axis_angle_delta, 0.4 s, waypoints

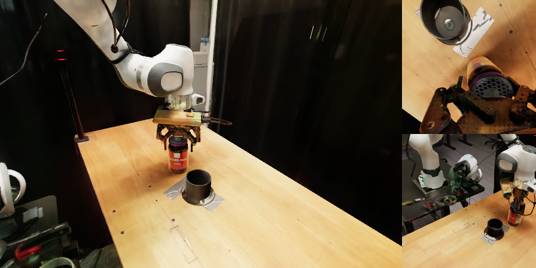R 581 227 83, -1 0 -100, -82 57 1, 89. Camera 307 -314 472, 50 73 -47, 84 -54 5

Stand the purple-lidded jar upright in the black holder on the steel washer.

position: -0.2 0.1 0.2; rotation: 0.76 -0.21 0.61 0.5
